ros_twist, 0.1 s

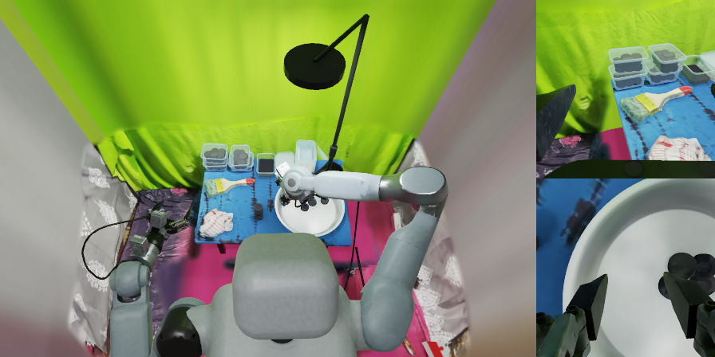R 508 -70 91, 29 1 -96, 49 -86 14, 48. L 423 327 248, 93 -26 -26, -27 -96 -1, 101. Camera -104 22 1216, 54 -1 -84, -3 -100 -1

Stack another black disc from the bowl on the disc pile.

right_twist: {linear: {x: 0.034, y: -0.111, z: -0.057}, angular: {x: -0.07, y: 0.05, z: 0.07}}
right_gripper: {position: 0.048}
left_twist: {linear: {x: 0.000, y: 0.000, z: 0.000}, angular: {x: 0.00, y: 0.00, z: 0.00}}
left_gripper: {position: 0.101}
